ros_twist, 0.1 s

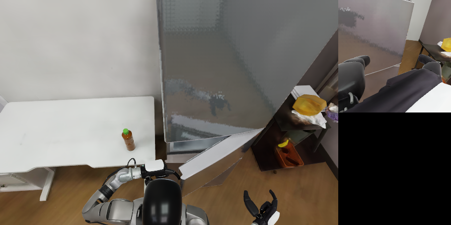R 148 -476 162, 99 3 -11, 5 -99 14, 101, tips -2 50 197, 2 171 199, -6 101 122, -28 105 122, -47 110 119. L 145 -31 214, -47 -74 -48, 54 -67 51, 101, tips 19 48 197, 23 168 201, 23 99 124, 44 101 121, 65 103 122. Camera -104 -36 1087, 62 3 -78, 6 -100 1

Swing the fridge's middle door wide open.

right_twist: {linear: {x: 0.000, y: 0.000, z: 0.000}, angular: {x: 0.00, y: 0.00, z: 0.00}}
right_gripper: {position: 0.101}
right_thumb: {thumb_x: 0.000, thumb_y: 0.000, thumb_z: 0.000}
right_index: {index_x: 0.000, index_y: 0.000, index_z: 0.000}
right_middle: {middle_x: 0.000, middle_y: 0.000, middle_z: 0.000}
right_ring: {ring_x: 0.000, ring_y: 0.000, ring_z: 0.000}
right_little: {little_x: 0.000, little_y: 0.000, little_z: 0.000}
left_twist: {linear: {x: -0.089, y: -0.095, z: -0.025}, angular: {x: -0.07, y: -0.44, z: -0.47}}
left_gripper: {position: 0.101}
left_thumb: {thumb_x: 0.000, thumb_y: 0.000, thumb_z: 0.000}
left_index: {index_x: 0.000, index_y: 0.000, index_z: 0.000}
left_middle: {middle_x: 0.000, middle_y: 0.000, middle_z: 0.000}
left_ring: {ring_x: 0.000, ring_y: 0.000, ring_z: 0.000}
left_little: {little_x: 0.000, little_y: 0.000, little_z: 0.000}
